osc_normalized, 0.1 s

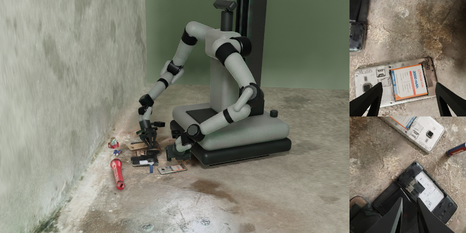R 375 1 75, -11 53 -84, 80 55 24, 17. L 291 144 57, -10 -59 -80, -99 16 0, 64. Camera 839 1715 882, -30 -89 -34, -95 32 0

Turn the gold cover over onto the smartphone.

[-0.002, -0.053, 0.003, -0.049, -0.059, 0.080, 0.42, 0.001, 0.004, 0.000, 0.002, 0.006, -0.003, -0.42]
